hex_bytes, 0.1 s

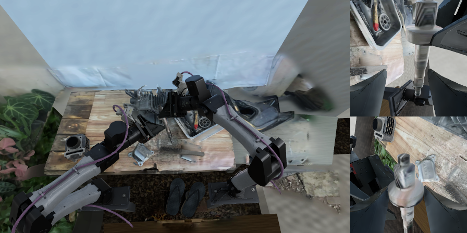R -45 672 402, -84 50 21, 54 73 41, 48. L -70 699 345, 68 28 68, 45 -89 -9, 59. Camera 925, 0 86 51, 100 0 0

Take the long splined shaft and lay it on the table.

8008008008008008009F37F97F58048147F47FF555
